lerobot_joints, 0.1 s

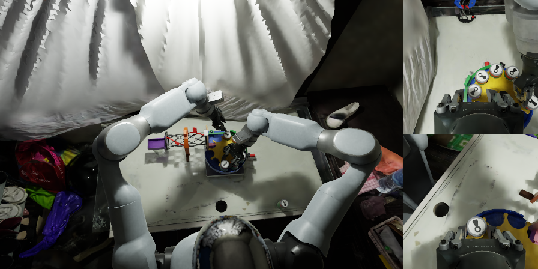R joints -131 -55 74 95 52 4 -57, 400 -89 166, -25 43 -87, 87 50 0, 40. L joints -49 -78 100 -68 -83 26 51, 553 -101 263, 0 -48 -88, -100 1 0, 45. Camera 14 46 1230, 46 -3 -89, -8 -100 0
{"right_j1.pos": -131.3, "right_j2.pos": -54.7, "right_j3.pos": 74.1, "right_j4.pos": 95.0, "right_j5.pos": 52.3, "right_j6.pos": 4.2, "right_j7.pos": -56.9, "right_grip.pos": 39, "left_j1.pos": -48.5, "left_j2.pos": -78.2, "left_j3.pos": 100.0, "left_j4.pos": -68.3, "left_j5.pos": -82.9, "left_j6.pos": 25.7, "left_j7.pos": 50.8, "left_grip.pos": 45}

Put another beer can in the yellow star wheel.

{"right_j1.pos": -131.2, "right_j2.pos": -54.5, "right_j3.pos": 74.0, "right_j4.pos": 95.3, "right_j5.pos": 52.2, "right_j6.pos": 4.1, "right_j7.pos": -56.7, "right_grip.pos": 54, "left_j1.pos": -48.5, "left_j2.pos": -78.2, "left_j3.pos": 100.0, "left_j4.pos": -68.3, "left_j5.pos": -82.9, "left_j6.pos": 25.7, "left_j7.pos": 50.8, "left_grip.pos": 44}
